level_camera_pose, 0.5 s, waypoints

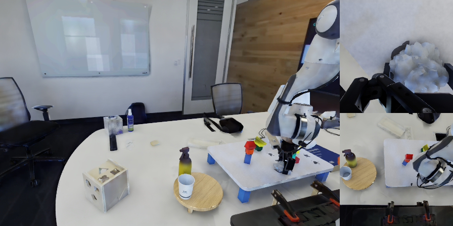R 586 553 746, 1 100 4, 27 -4 96, 77. Camera 662, 1 34 94, 100 -3 0
R647638436501600504527496596077

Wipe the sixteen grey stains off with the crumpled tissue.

R634640438501600505526495596037
